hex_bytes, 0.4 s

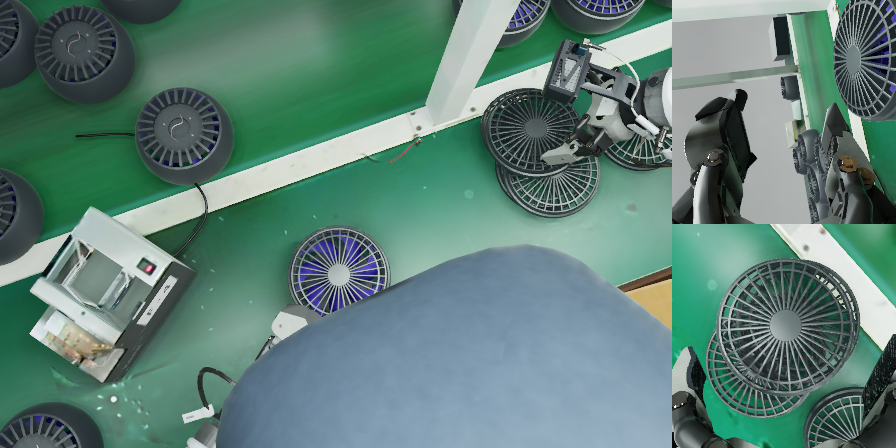R 289 924 296, -58 81 13, 37 12 92, 120. L -35 859 27, 52 18 84, -9 98 -15, 51. Camera 1024, 0 99 17, 100 0 0

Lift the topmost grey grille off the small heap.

7838168D87E880880C00280080080080080080094C
